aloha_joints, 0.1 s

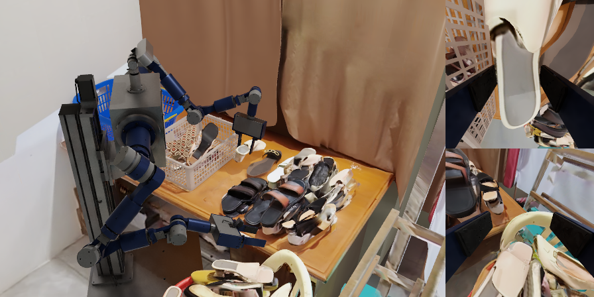R joints -137 69 120 -144 34 33 -15, 395 -405 163, 94 -1 -35, 9 -96 27, 86. L joints -130 -114 94 -70 10 119 -70, 469 240 102, -14 -7 -99, 81 -59 -8, 59. Camera 113 -1492 1312, 12 82 -56, 99 -14 0
[-2.263, -1.986, 1.640, -1.216, 0.179, 2.078, -1.215, 0.69, -2.386, 1.213, 2.093, -2.507, 0.592, 0.576, -0.263, 1.00]

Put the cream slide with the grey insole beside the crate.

[-2.244, -1.981, 1.639, -1.199, 0.176, 2.043, -1.209, 0.21, -2.386, 1.213, 2.093, -2.507, 0.592, 0.576, -0.263, 1.00]
